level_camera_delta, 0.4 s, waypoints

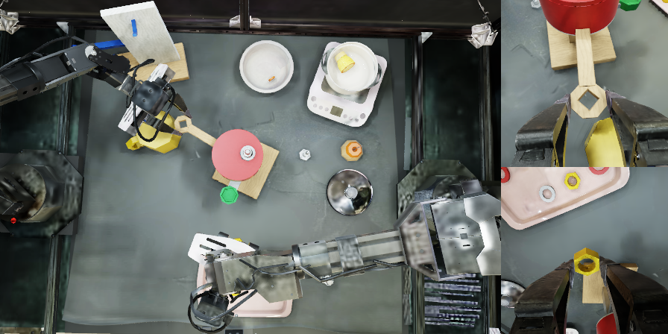R -21 722 -99, 3 100 1, -93 2 37, 24. L -139 745 157, 64 65 -41, -53 -1 -85, 36. Camera 860, 1 100 9, 100 -1 0

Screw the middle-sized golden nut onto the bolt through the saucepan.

R494438587499432502476 L500500500500500500464
